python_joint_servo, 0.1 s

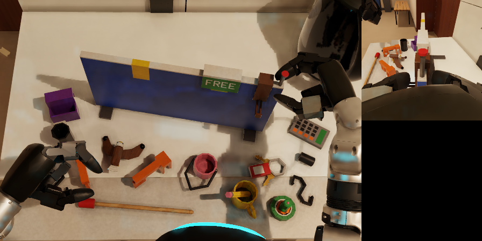R joints -38 -24 -4 12 -14 38 33, 392 -117 192, 6 95 -29, 100 -6 2, 28, tips -30 66 126, -27 101 122, -56 44 54. L joints 19 88 -26 -8 -30 -47 18, 201 169 185, 0 -89 -46, 90 -21 39, 27, tips 7 69 130, 3 101 134, 43 41 59. Camera 16 30 871, 40 2 -92, 10 -100 2
right.servo_j([-0.667, -0.423, -0.064, 0.206, -0.239, 0.663, 0.580])
right.gripper.move(0.028)
right.move_thumb(-0.030, 0.066, 0.126)
right.move_index(-0.027, 0.101, 0.122)
right.move_middle(-0.056, 0.044, 0.054)
left.servo_j([0.339, 1.539, -0.456, -0.131, -0.520, -0.814, 0.320])
left.gripper.move(0.027)
left.move_thumb(0.007, 0.069, 0.130)
left.move_index(0.003, 0.101, 0.134)
left.move_middle(0.043, 0.041, 0.059)

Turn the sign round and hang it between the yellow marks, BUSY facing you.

right.servo_j([-0.762, -0.526, 0.055, 0.112, -0.321, 0.837, 0.659])
right.gripper.move(0.036)
right.move_index(-0.027, 0.100, 0.122)
left.gripper.move(0.034)
